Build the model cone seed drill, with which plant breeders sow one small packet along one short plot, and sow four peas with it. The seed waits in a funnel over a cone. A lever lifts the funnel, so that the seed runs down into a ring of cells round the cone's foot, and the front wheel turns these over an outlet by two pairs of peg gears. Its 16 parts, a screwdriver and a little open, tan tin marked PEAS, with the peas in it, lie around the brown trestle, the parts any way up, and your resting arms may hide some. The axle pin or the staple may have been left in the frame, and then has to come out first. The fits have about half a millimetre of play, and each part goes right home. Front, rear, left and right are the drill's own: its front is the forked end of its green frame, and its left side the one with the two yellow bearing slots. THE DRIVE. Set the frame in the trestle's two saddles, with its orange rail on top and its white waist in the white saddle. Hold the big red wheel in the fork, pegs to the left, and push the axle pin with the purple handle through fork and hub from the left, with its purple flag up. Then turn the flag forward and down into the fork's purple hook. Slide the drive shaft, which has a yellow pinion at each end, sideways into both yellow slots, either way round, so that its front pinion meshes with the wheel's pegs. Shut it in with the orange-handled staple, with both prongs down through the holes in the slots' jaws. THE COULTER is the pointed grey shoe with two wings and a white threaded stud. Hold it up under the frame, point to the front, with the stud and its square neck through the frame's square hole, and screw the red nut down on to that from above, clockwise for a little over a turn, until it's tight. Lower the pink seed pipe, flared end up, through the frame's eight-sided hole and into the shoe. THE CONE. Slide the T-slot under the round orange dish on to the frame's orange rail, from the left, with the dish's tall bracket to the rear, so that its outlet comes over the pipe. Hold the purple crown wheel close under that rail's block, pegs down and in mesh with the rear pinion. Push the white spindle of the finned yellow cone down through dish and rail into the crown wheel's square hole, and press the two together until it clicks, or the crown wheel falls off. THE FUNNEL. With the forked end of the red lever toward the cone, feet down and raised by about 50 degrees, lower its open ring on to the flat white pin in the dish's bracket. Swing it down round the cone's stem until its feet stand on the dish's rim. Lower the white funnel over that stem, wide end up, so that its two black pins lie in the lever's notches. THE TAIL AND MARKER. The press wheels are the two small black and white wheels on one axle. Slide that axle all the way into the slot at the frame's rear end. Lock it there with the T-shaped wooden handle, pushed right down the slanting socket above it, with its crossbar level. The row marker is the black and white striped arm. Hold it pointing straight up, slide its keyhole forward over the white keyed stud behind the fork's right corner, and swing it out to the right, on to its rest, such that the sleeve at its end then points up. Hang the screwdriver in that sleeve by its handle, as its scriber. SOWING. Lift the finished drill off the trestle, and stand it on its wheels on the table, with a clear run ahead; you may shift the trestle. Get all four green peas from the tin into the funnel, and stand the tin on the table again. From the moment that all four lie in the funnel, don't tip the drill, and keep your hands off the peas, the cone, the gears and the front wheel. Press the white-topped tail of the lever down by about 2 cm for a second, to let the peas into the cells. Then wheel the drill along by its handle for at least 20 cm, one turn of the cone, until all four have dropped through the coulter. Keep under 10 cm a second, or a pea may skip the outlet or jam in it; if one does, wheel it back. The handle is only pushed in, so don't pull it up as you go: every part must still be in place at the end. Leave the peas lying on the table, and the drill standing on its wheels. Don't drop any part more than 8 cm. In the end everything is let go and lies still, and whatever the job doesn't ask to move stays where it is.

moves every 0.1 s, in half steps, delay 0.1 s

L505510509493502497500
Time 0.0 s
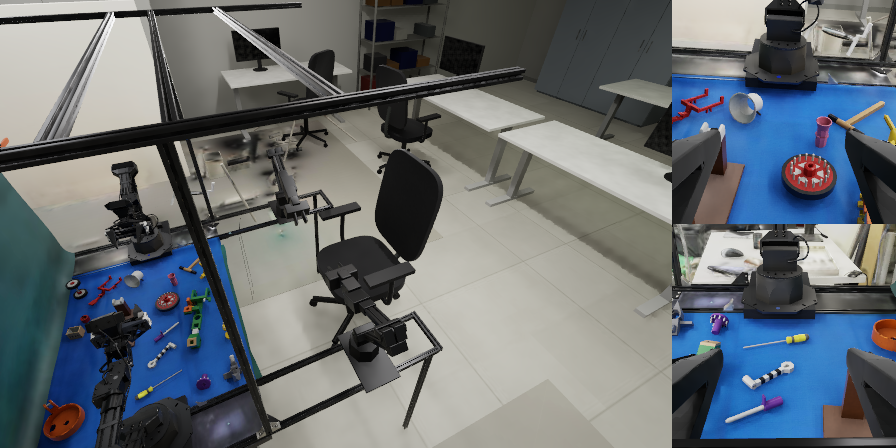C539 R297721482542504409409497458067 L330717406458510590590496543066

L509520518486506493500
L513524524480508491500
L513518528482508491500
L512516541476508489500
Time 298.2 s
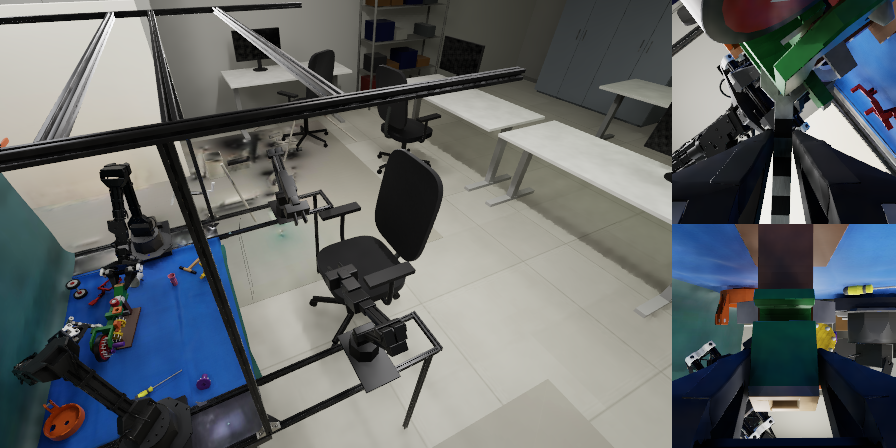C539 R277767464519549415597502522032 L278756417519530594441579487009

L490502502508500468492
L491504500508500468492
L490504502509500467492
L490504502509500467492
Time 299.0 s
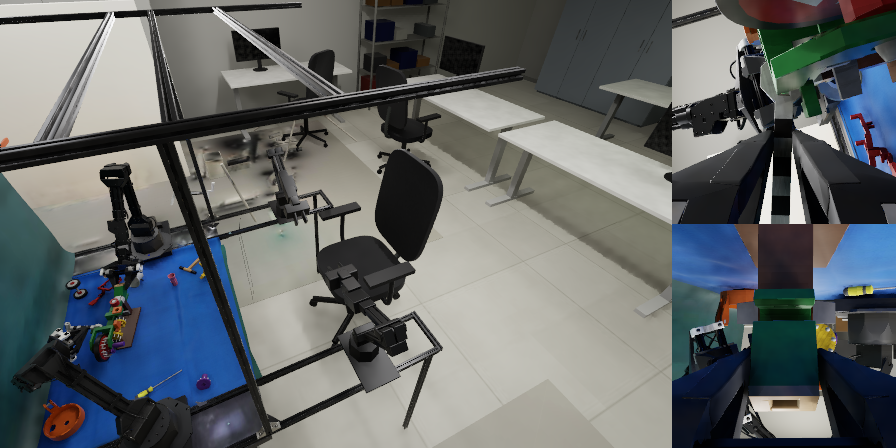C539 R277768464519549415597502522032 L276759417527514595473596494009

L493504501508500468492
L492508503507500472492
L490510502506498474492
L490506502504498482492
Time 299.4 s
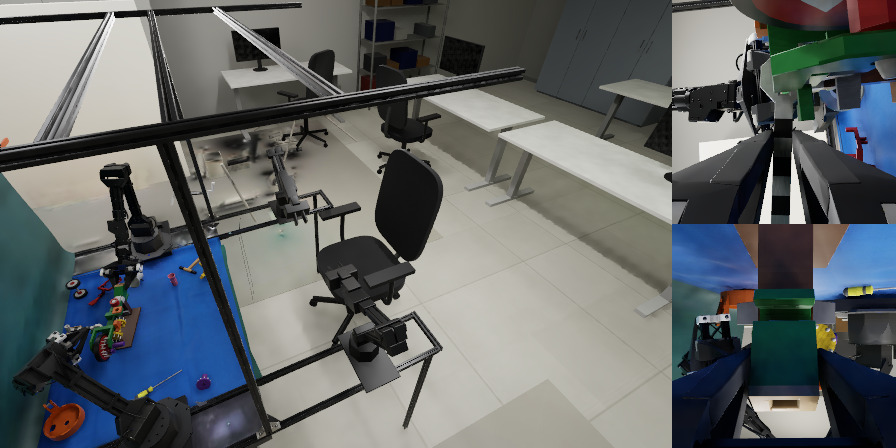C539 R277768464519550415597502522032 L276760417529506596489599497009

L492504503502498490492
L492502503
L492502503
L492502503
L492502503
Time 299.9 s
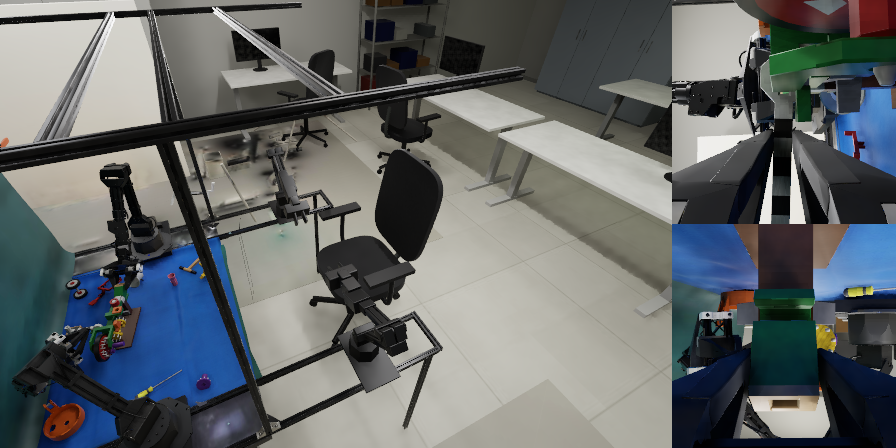C539 R277768464518550415597502522032 L276760417529503596494600499009

L492502503
L493500501
L495500502
L495500502
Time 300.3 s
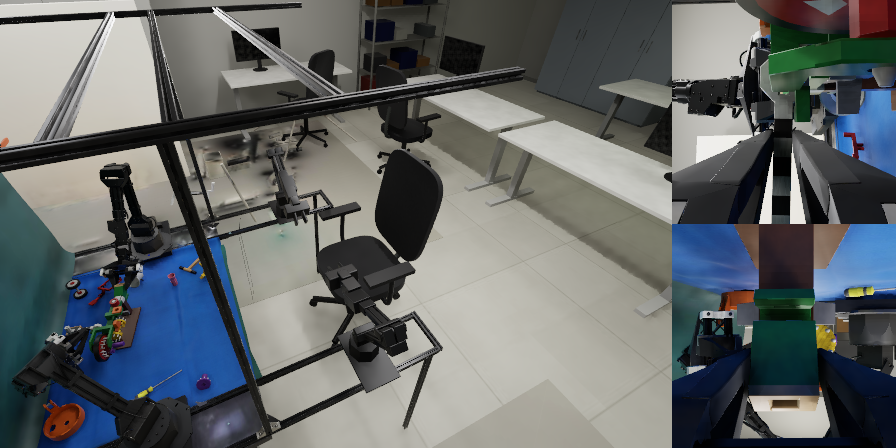C539 R277768464518550415598502522032 L275760417529502596495600499009

L497498501
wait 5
R502500501500500500519 L500500500500500500519
R502500501500500500519 L500500500500500500519
R503498499498500499515 L502500501500500500514
R504498497 L506500501
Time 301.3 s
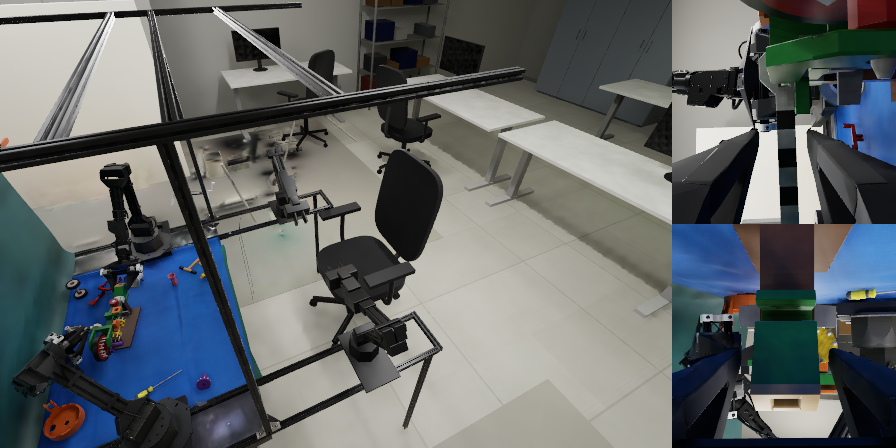C539 R276768465518550415598501521049 L274761417527502596495600499026

R504496497 L506500501
L506500501
L506500501
R497498512504500502500 L501498487
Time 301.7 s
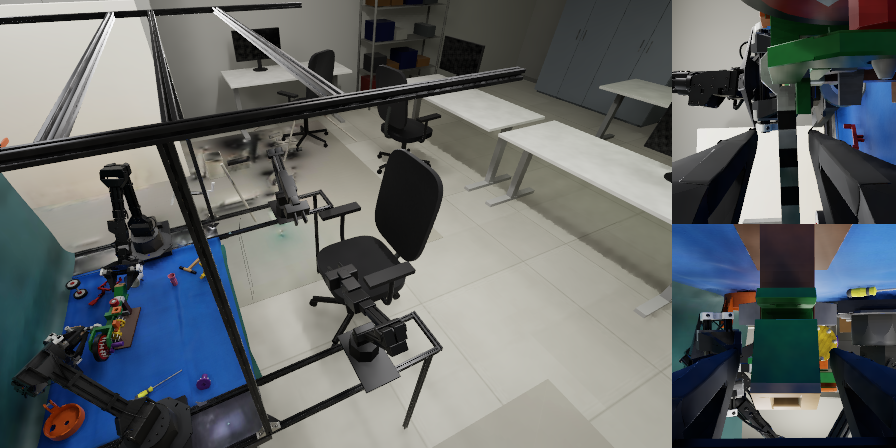C539 R276768465518550415598501521049 L274760417527502596495600499027

R490498522506502501500 L497498474
R487496527506502501500 L493496468502500501500
R490496517 L491496476
R494490513 L492498483
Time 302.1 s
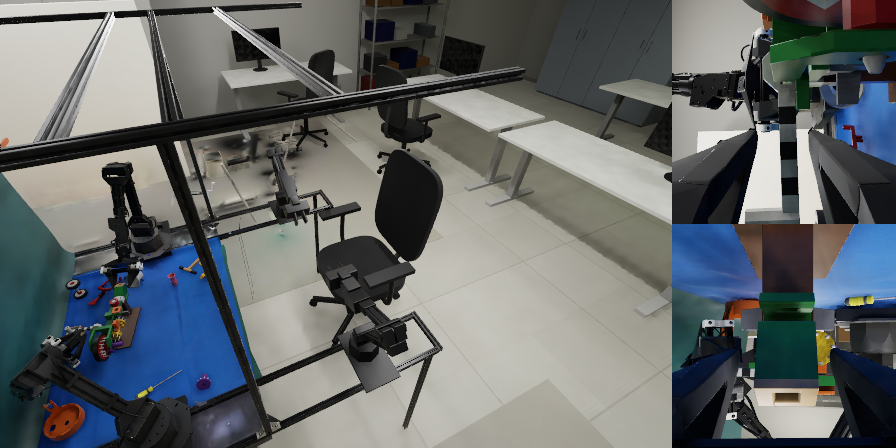C539 R275768468517553417598502522049 L274760413528502596496600499027

R498486510498500499500 L496498489
R499484511 L495500487
R499486511496500498500 L493502486
R499484511496500498500 L493502486499500502500
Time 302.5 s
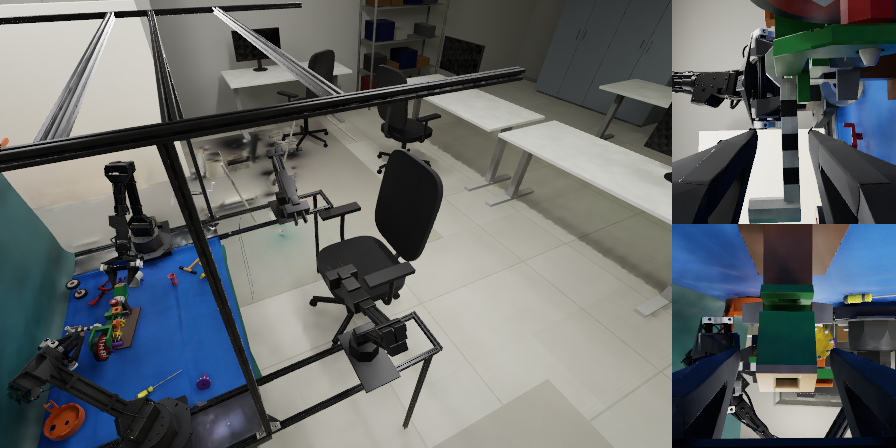C539 R275766470518552417598502522049 L273760411528502596496600500027

R499484511496500498500 L495502487
R498488508 L495502491
R498494504 L496500494
hold
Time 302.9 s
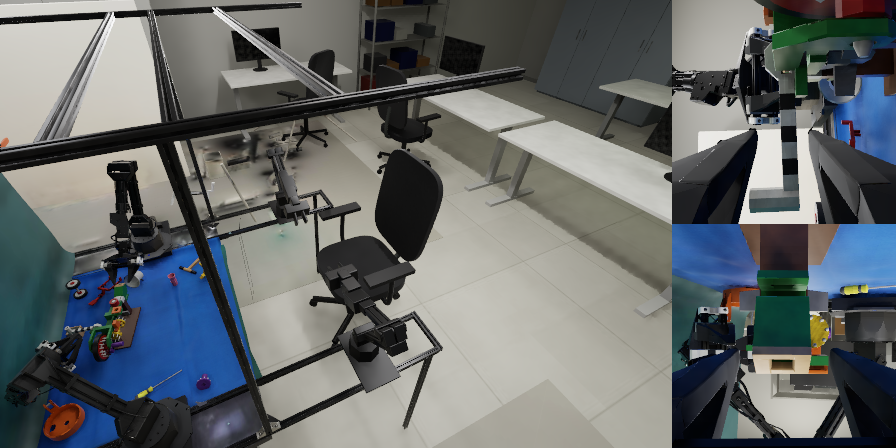C539 R275764471518551416597502523049 L273760410528502596495600499027

hold
hold
R498470495488498497500 L504506486487500505500
R499440488478496496500 L511510476474498508500
R510420489470488499500 L520502467465498512500
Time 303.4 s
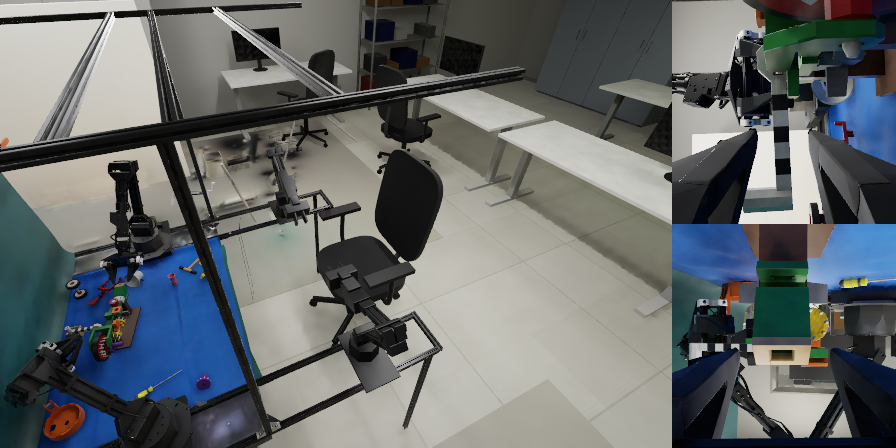C539 R275762471519547414597502523049 L273762409529507596494600495027

R520416494471480502500 L528492464464502516500
R521432497477482502500 L526492473474502512500
R531444504482474505500 L527494471473504516505
R547452513485466508500 L530496464467504518505
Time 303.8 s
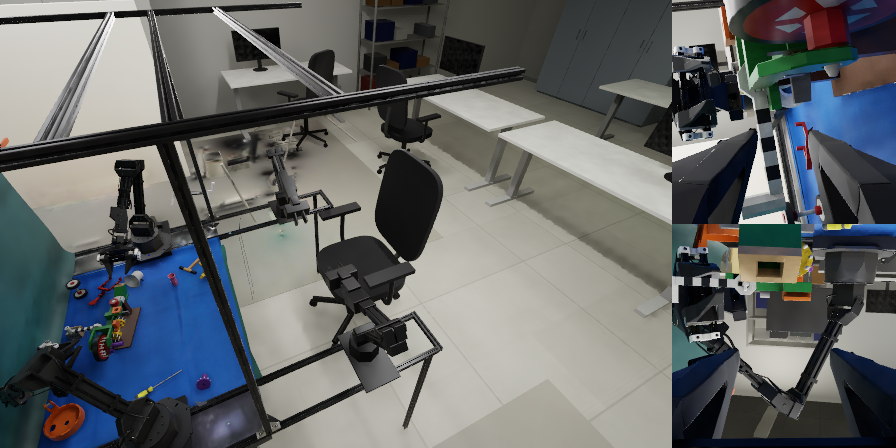C539 R278750471528535411595505532049 L277762403528527592486596476028

R554472521492460512500 L531494457461504521505
R558494527500458513500 L528494454460504523500
R554516532511458514500 L523498451461504526500
R550526535516460514500 L519500451463504527500
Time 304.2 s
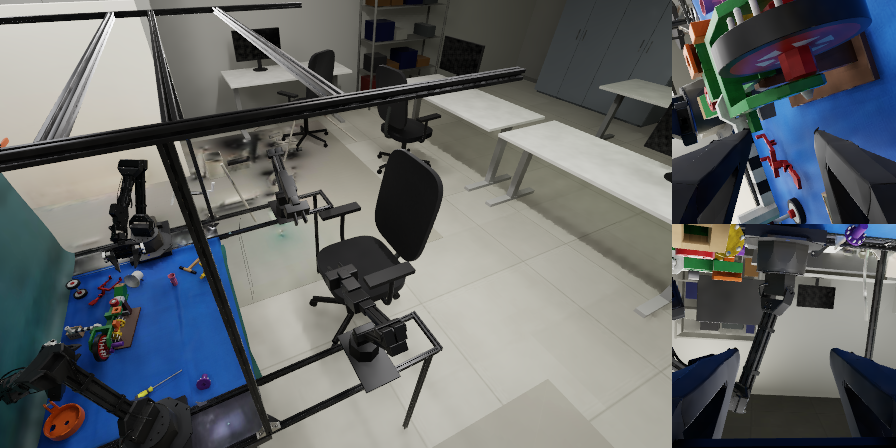C539 R288748476546536419584510553049 L281761397526550583473586457033

R546534537518462513500 L510502450463502527500
R543540540521464512500 L507504448463500527500
R543540545523464513500 L501506445463500527506
R541538548522464515500 L498508444462500529506
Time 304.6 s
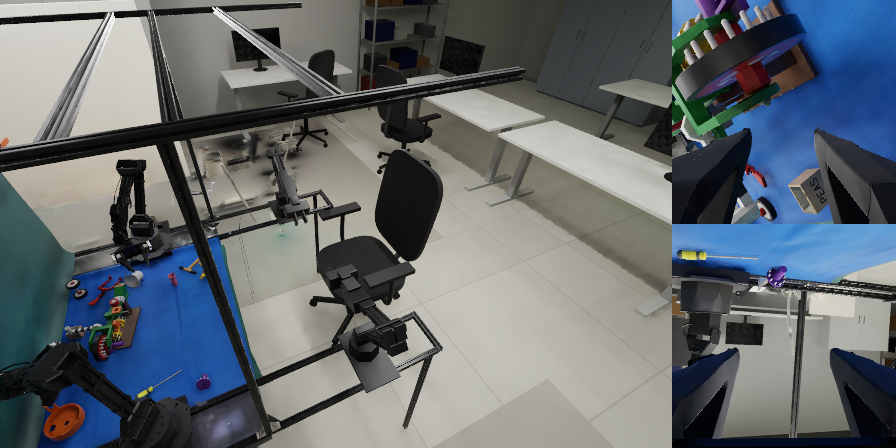C539 R297757485561551439568506573049 L282762387516573567458566438036

R536536550522464515500 L492510441462500529500
R533536551521464517500 L488510441464500529500
R528536549517464521500 L482512439464500529500
R523536544513464524500 L481516438464498529500
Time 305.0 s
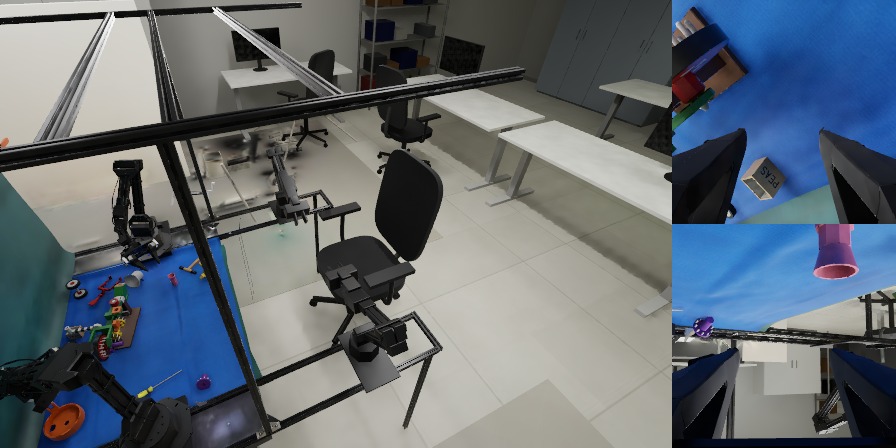C539 R303764494565563458553501585049 L280763378503586551450546426038

R524534524508476515500 L478520434463498531500
R527530504506488507500 L474524433463500531500
R519516493 L472522434463504531500
R511504492 L473520436465506532500
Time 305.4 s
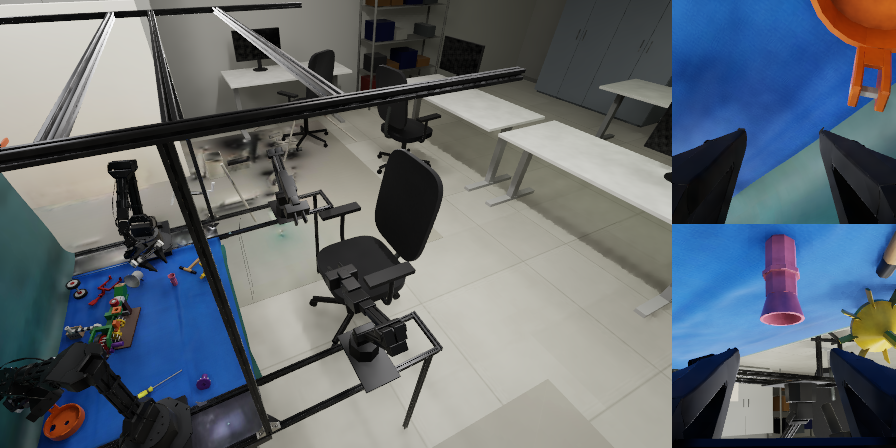C539 R307771500565571472541499591049 L275767365484594529445517418038

R504498491 L474512443468510531500
R504496491 L474502452469514532500
R504496491 L471486464471518533500
R503496493 L468476474474522532500
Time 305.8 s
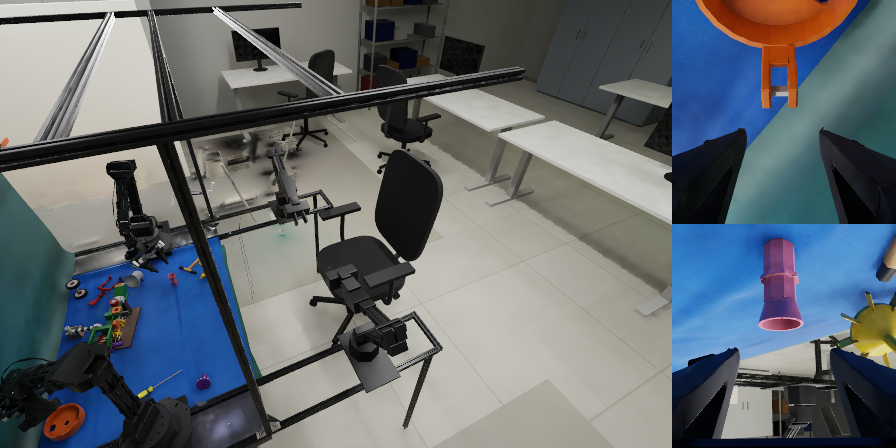C539 R307771499565571471542499591049 L270767356468594514440491421038

R502498496 L466466484476526533500
R501498498 L467460491475528535500
L466454497475530535500
L464450501475530535500
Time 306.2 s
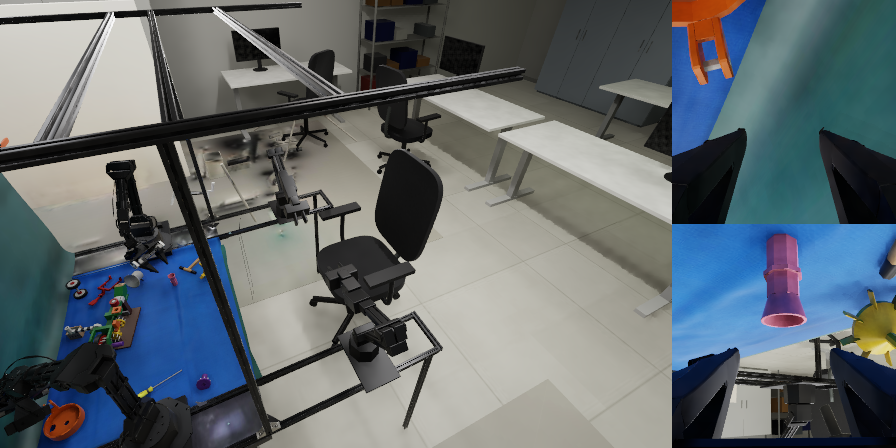C539 R308771499565571471541500591049 L265761353454588508435472429038

L464448505475530535500
L463446507475532535500
L464442512475532535500
L463440513475530535500
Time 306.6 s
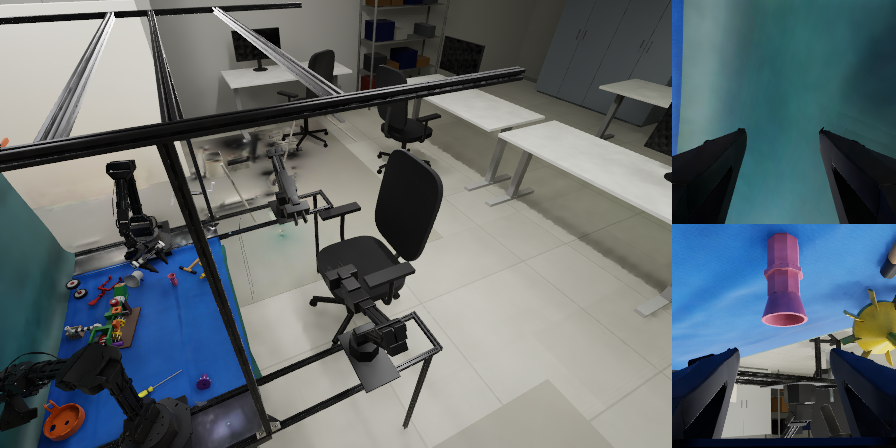C539 R308771499565571471541500591049 L258752353437578505433449446038

L465438519475532535500
L463434522474532536500
L462430524474532536500
L462426529473532538500
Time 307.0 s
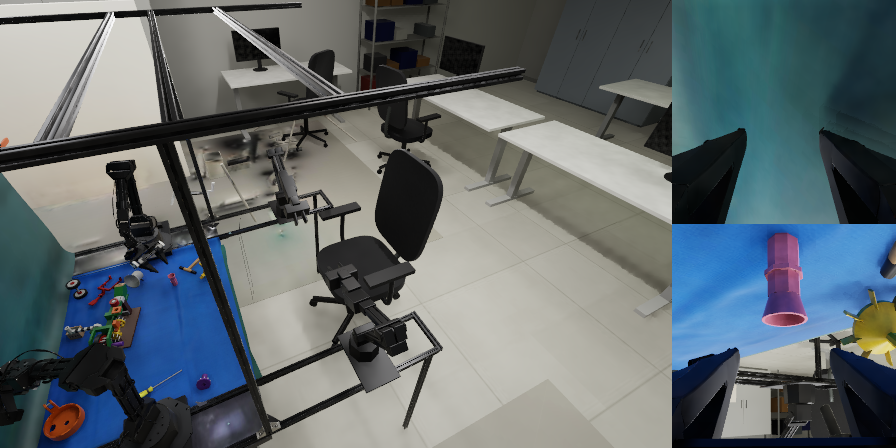C539 R308771499565571471541500591049 L253743355425566506437431464039

L465424532473532538500
L468422536473532538500
L477444529481524526500
L482448529482522525500
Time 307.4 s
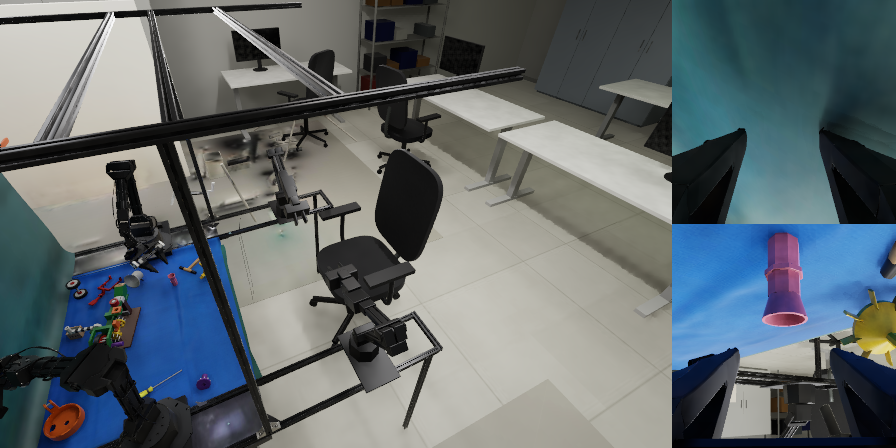C539 R308771499565571471541500591049 L249735358417555509445419480038

L482448529482522525500
L481444531481524526500
L486456524486518520500
L490462522488514516500
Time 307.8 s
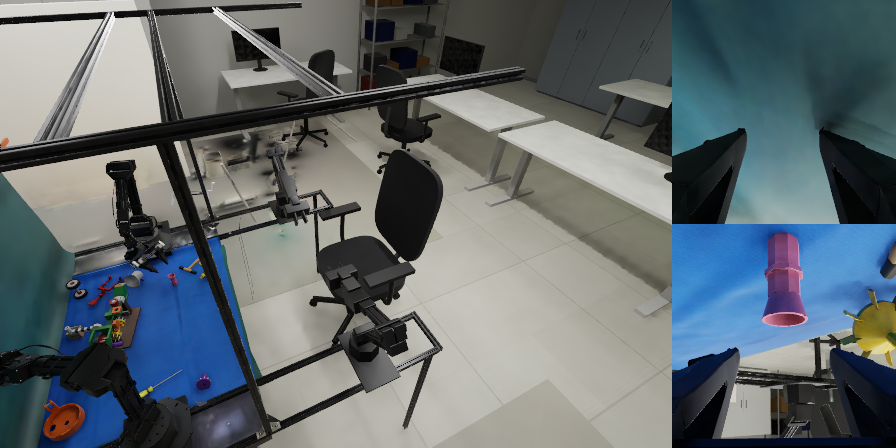C539 R308771499565571471541500591049 L246730361413547513452413491038

L490462522488514516500
L491462524488514516500
L491464524488514516500
L492466523491514515500
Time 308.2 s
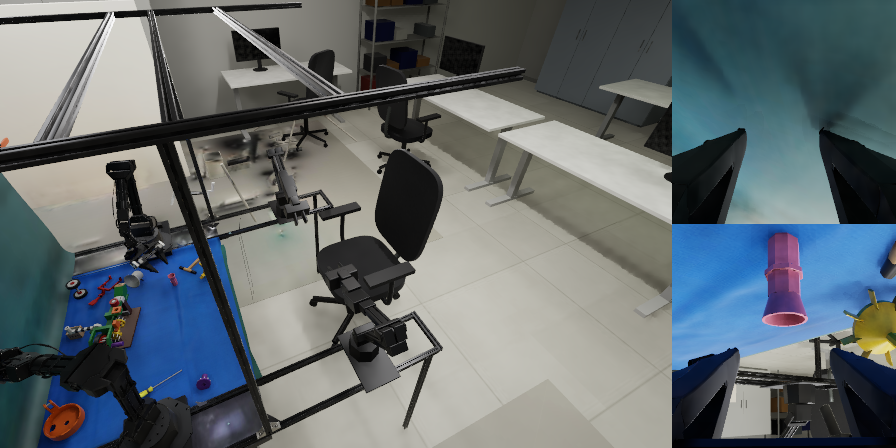C539 R308771499565571471541500591049 L245726363411543516456410498038

L492466523491514515500
L492466523491514515500
L492470521491512514500
L494476517493508510500
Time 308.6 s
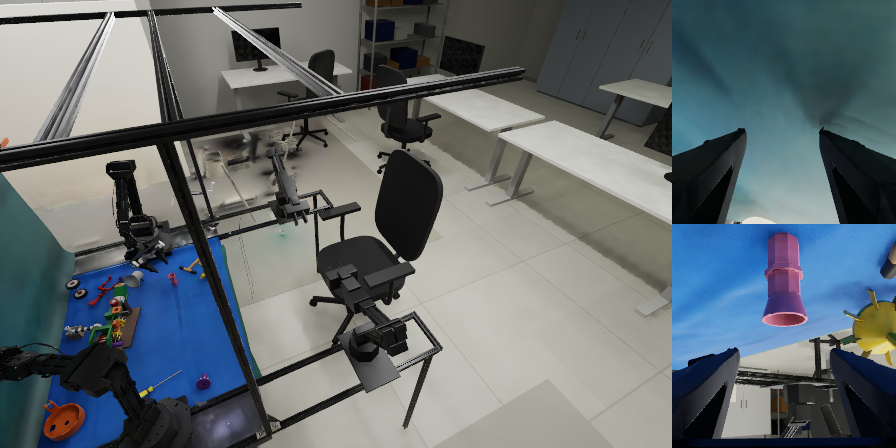C539 R308771499565571471541500591049 L244724364410539518461408503038

L496482514494506508500
L498484514497506507500
L496484514495506506500
L496484514495508506500
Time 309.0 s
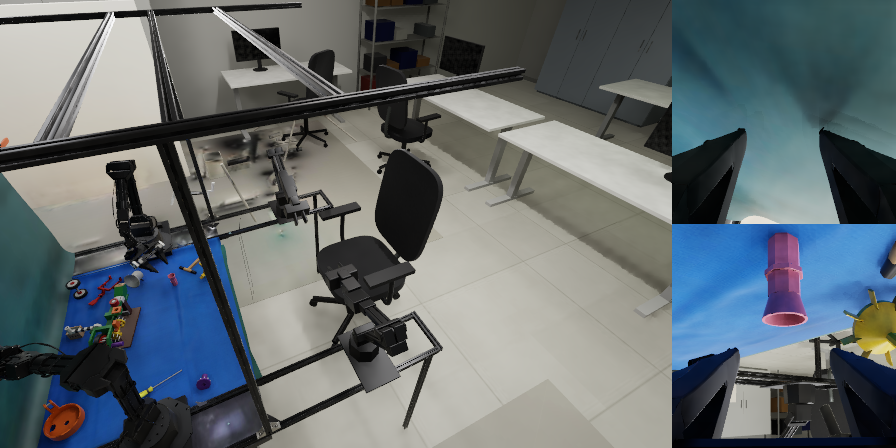C539 R308771499565571471541500591049 L244723365410539518461408503038

L497486512496506505500
L500492504
L499498502
hold
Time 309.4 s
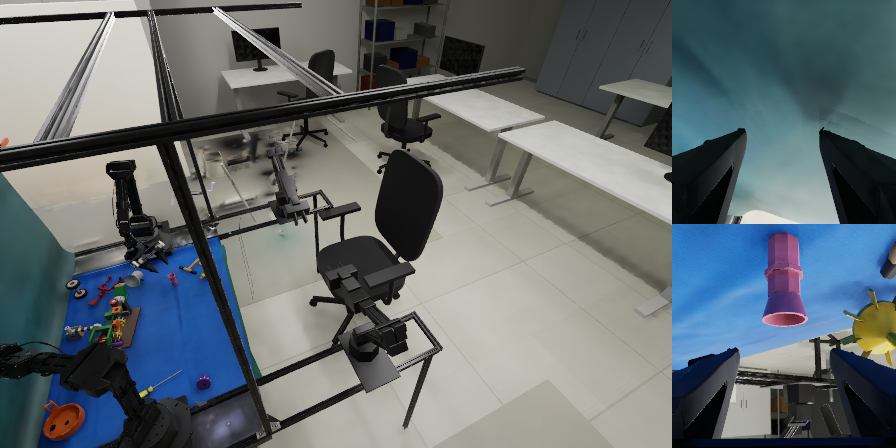C539 R308771499565571471541500591049 L244722366409537520463407505039

hold
hold
hold
hold
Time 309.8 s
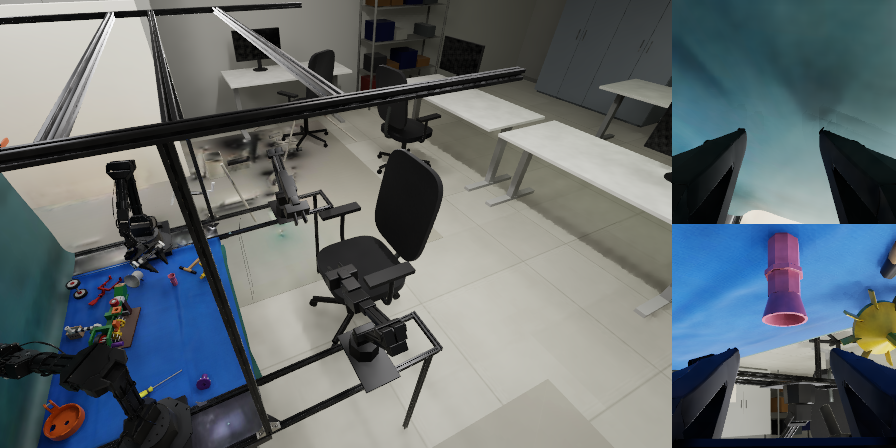C539 R308771499565571471541500591049 L244722366409537520464407506039

L495480515492510512500
L493464530483520521500
L493452543479526526500
L493454548476526526500
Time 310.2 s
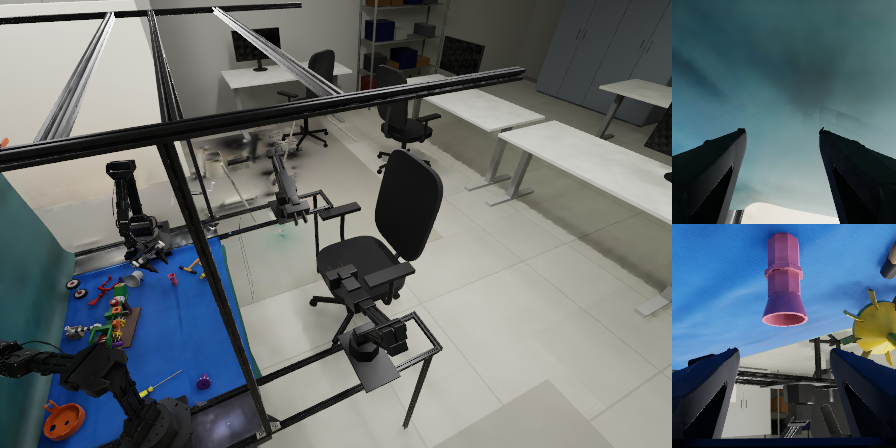C539 R308771498565571471541500591049 L243717369408530524472405514039

L494458550476528526500
L497462549476528526500
L498468550476528524500
L499470553476528524500
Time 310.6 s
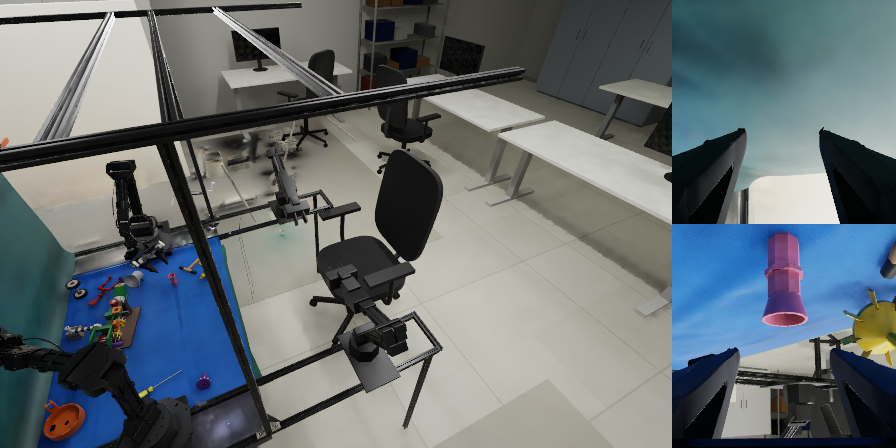C539 R308771498565571471541500591049 L242708378409518536493405530039

L502472556475528526500
L505474555477528525500
L508478557477528525500
L509480555477528525500
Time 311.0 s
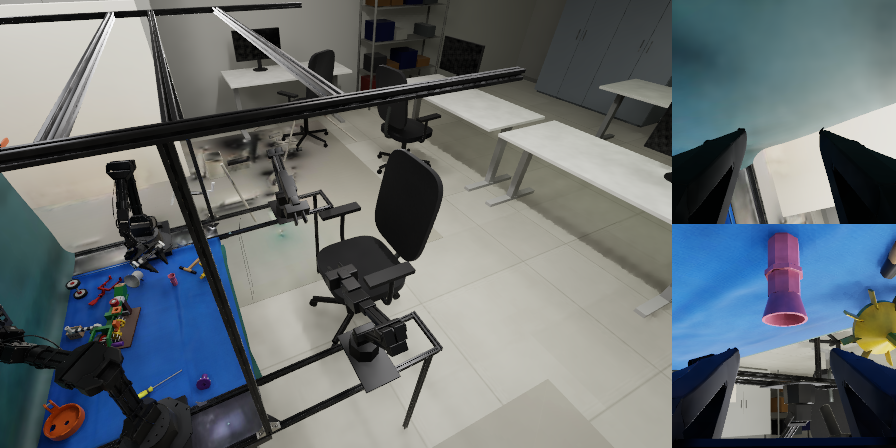C539 R308771498565571471541500591049 L243702387414510549514411543039

L511484556477528525500
L512488554476528524500
L516492556476528522500
L516496554476528522500
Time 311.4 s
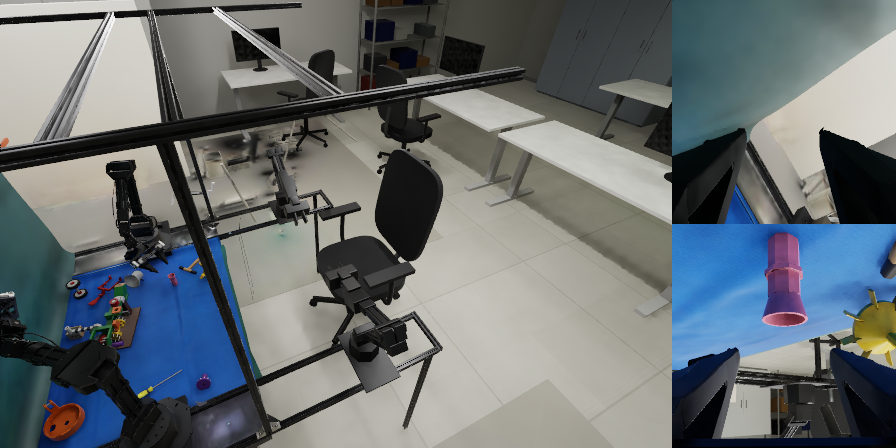C539 R308771498565571471541500591049 L245698397422505563536422551039

L519500553476528522500
L520502551478530523500
L520506551479530521500
L521510550477530520500
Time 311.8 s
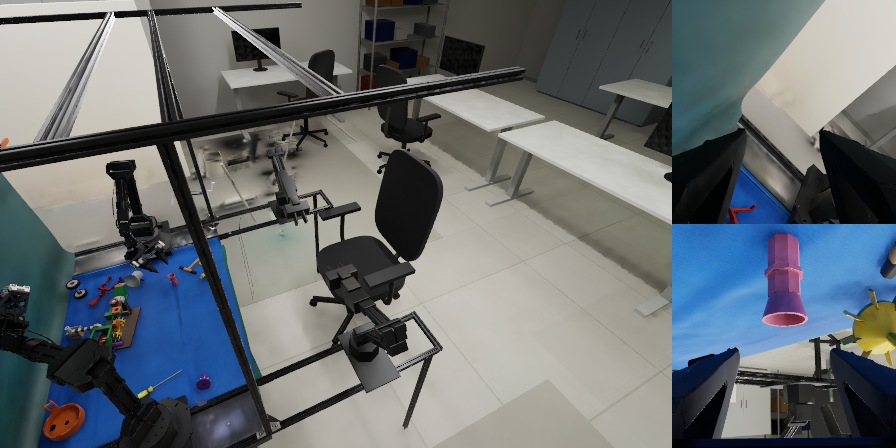C539 R308771498565571471541500591049 L249697407435505575557437553039

L523514546477528520500
L523516544477528520500
L525520541477530520500
L526522539478530518500
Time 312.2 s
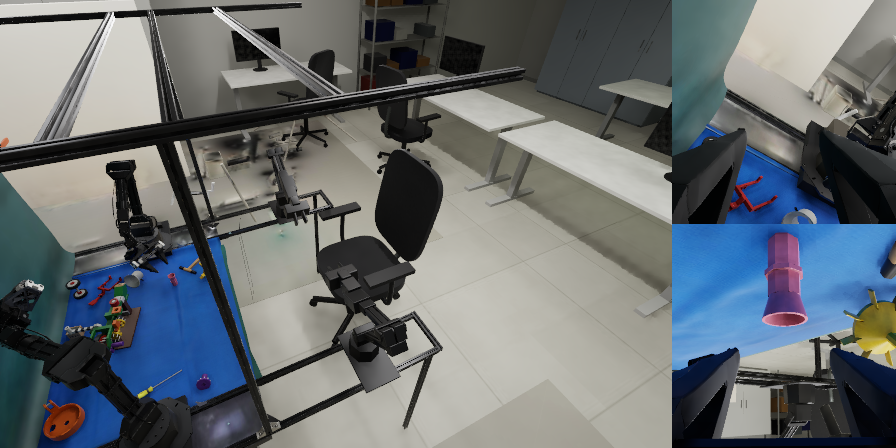C539 R308771498565571471541500591049 L253699415449509585574454549039

L526526534478530518500
L527530532478530518500
L527534528479530517500
L528534524480532515500
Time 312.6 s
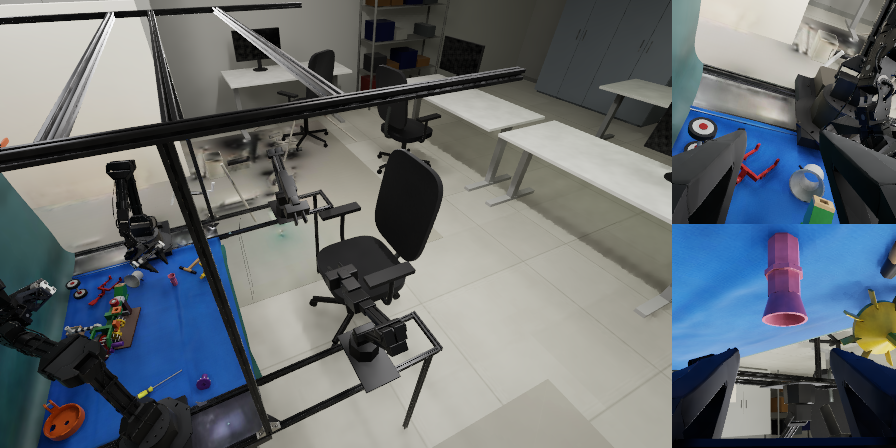C539 R308771498565571471541500591049 L258703422465517592588472539039

L528538520478532514500
L527542517478532514500
L525542512478530514500
L525544507478530514500
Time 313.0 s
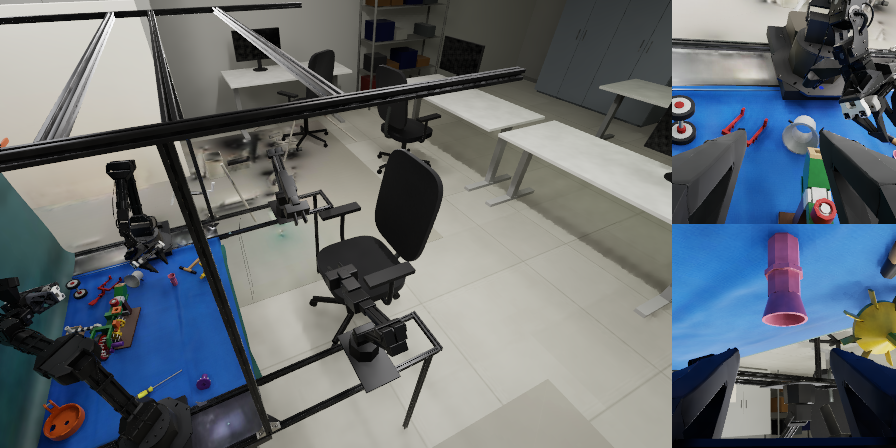C539 R308771498565571471541500591049 L264710425482528594597487522039

L525546503477532511500
L526548497478532509500
L524550491478532509500
L522552486478532509500
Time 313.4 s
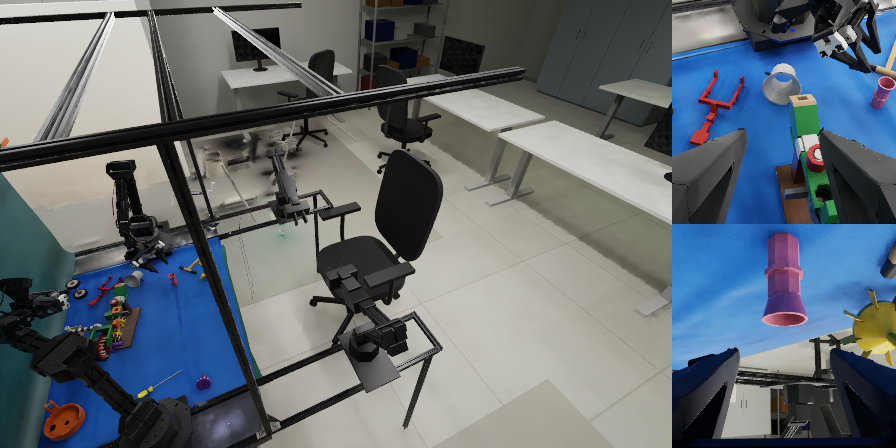C539 R308771498565571471541500591049 L269719426499542591600497502039

L523550480477532507500
L521552474475530506500
L513532482486518502500
L509526482488514501500
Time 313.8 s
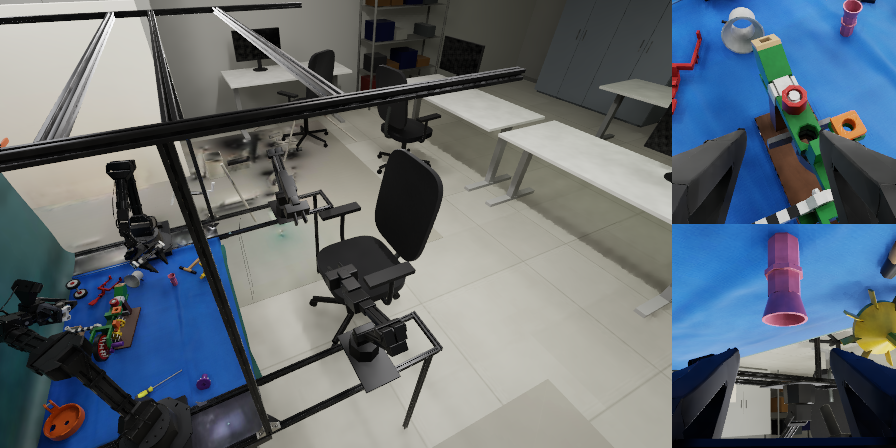C539 R308771498565571471541500591049 L274729422515556581598502480039

L508526479488516501500
L506526478487516500500
L504520482489510499500
L500514487493506501500
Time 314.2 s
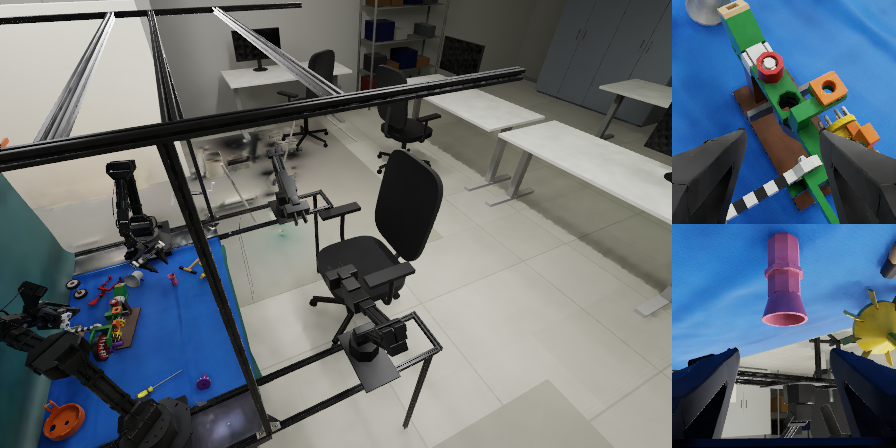C539 R308771498565571471541500591049 L276733419522563575595502470039

L497514488496504500500
L496512489496504500500
L494512489496502500500
L494510489496502500500
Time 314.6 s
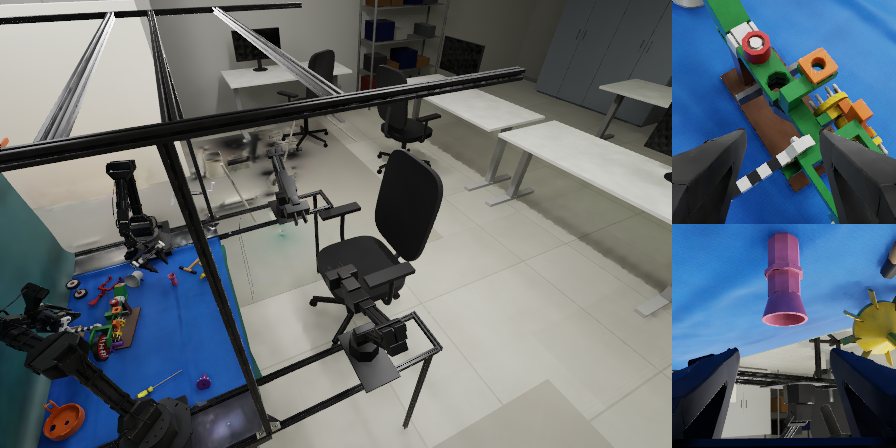C539 R308771498565571471541500591049 L276736417525567570593502464039

L493512488496500500500
L494508490
L494504493
L495498497
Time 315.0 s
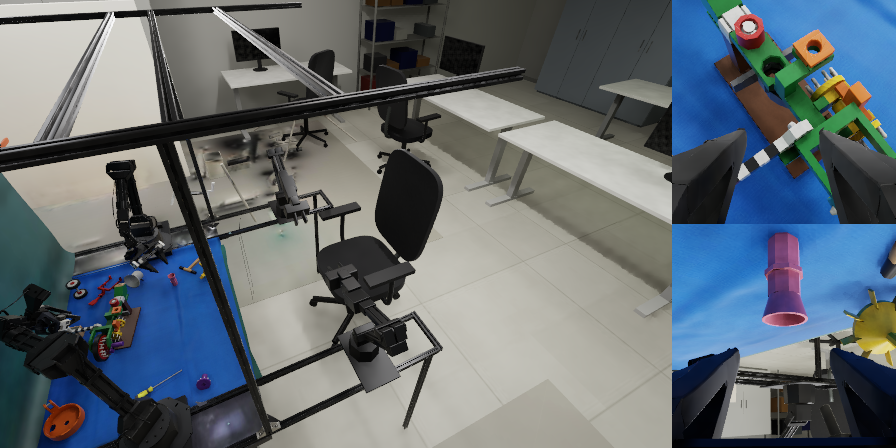C539 R308771498565571471541500591049 L276738415526569567592502462039

L495500497
L495498497
L496498498
L496498498
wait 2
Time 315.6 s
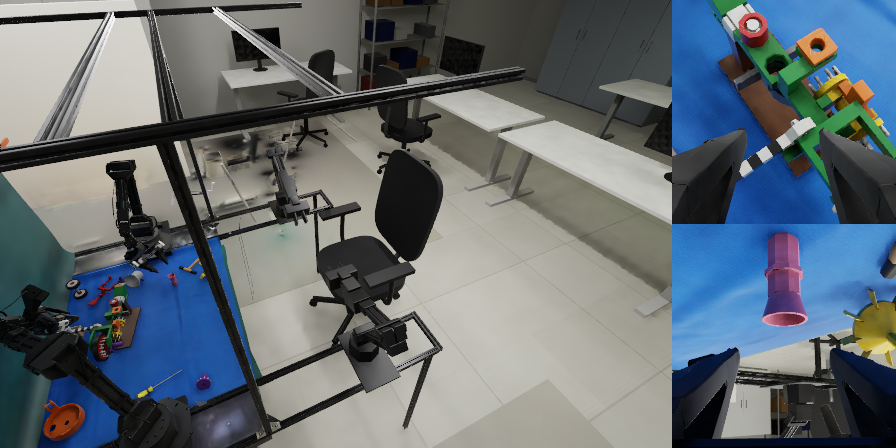C539 R308771498565571471541500591049 L275737415526569568593502463039

hold
hold
hold
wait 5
R503502499501496498513
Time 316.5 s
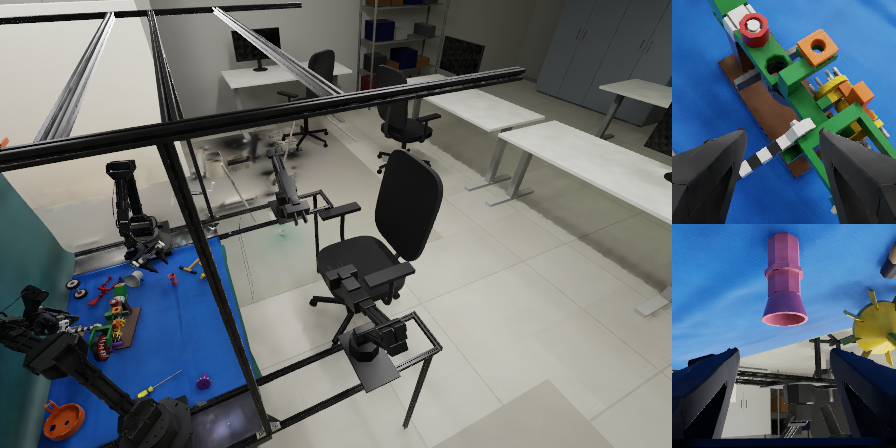C539 R308771498565571471541500591049 L276738415526568568593502464039

R505502498498490499513
R505506494497490501507
R504508486496492503500
R515516487496492503500
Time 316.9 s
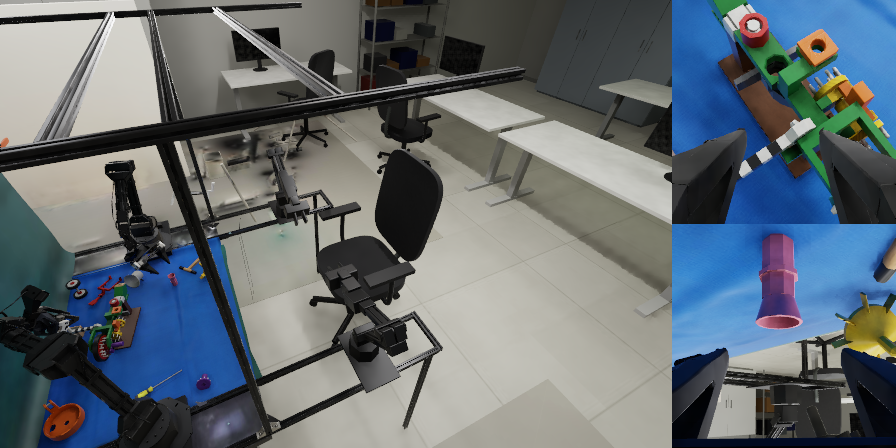C539 R309772499566571474536500593061 L276738415526568568593502464039

R524522487496494500500
R521518492
R519516493
R517516492
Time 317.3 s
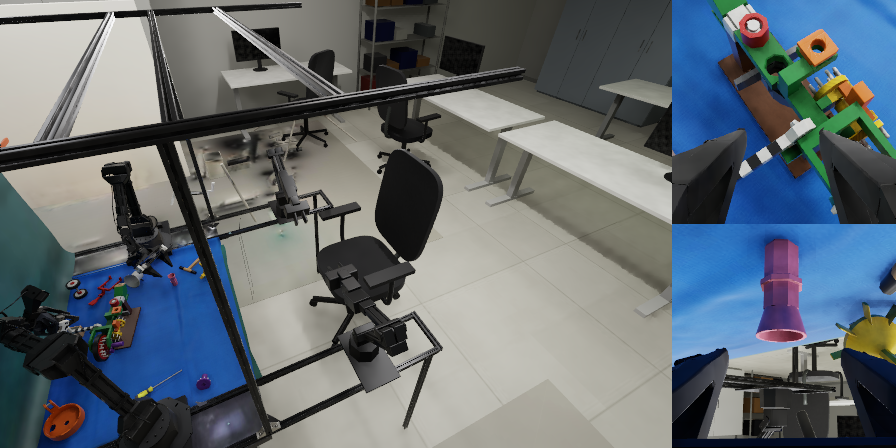C539 R312775497566570475533502594061 L276738415526568568593502464039

R516516494502502501500
R514514493
R511512494501502498500
R511512494
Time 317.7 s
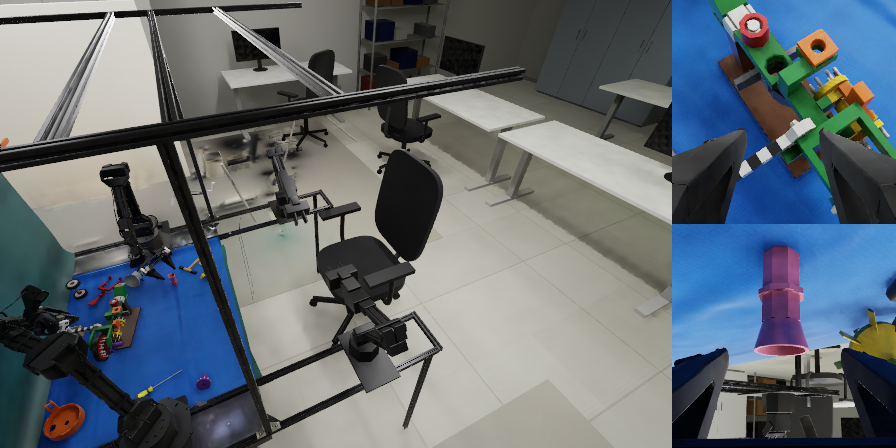C539 R315778496566571475534501594061 L276738415526568568593502464039

R509508495
R509508495501500498500
R507508494501502498500
R504504495
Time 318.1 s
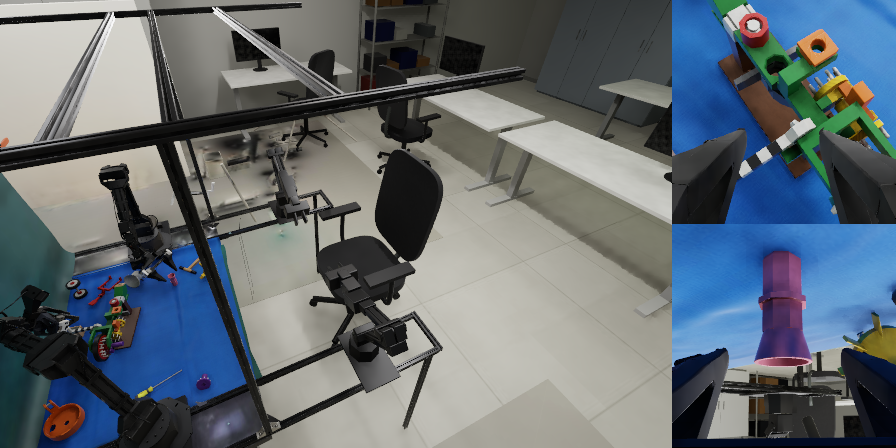C539 R316780495567570475535500594061 L276738415526568568593502464039

hold
hold
hold
R502498501500498500460
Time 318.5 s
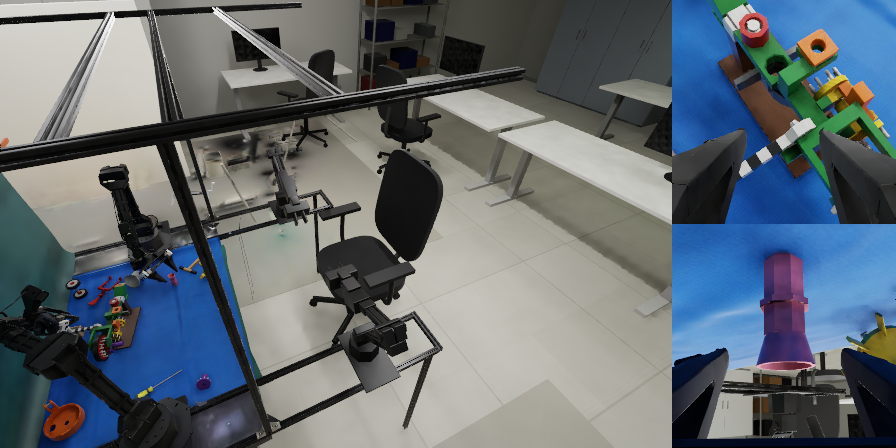C539 R316780495567570475536500593061 L276738415526568568593502464039

R500500500500498500460
R500500500500500500460
R500500500500500500471
R500500500500500500472
